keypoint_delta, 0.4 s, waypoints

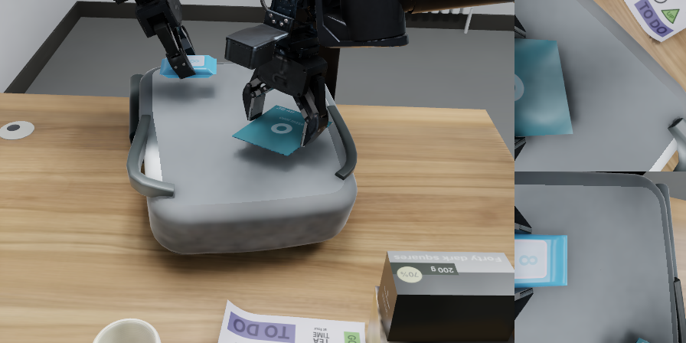R -109 421 864, 36 93 6, 6 4 -100, 53. L 43 452 703, -13 99 -11, -77 -3 63, 90. Camera 609, 1 60 80, 100 -2 0

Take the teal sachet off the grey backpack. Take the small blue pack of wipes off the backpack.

R458497460502501486500499508 L557493483508501501486499495
